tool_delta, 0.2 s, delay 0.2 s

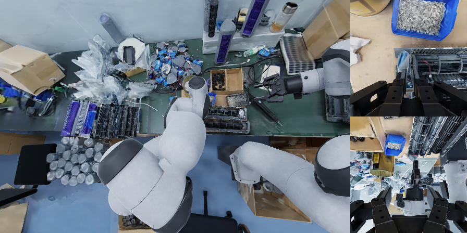R 305 672 271, -86 50 2, -3 -1 -100, 54. L 29 831 250, 8 100 -4, 99 -9 -13, 10. Camera 939, -17 96 23, 98 17 0

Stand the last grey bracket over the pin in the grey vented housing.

R500500500500500500499 L459548471506503500501
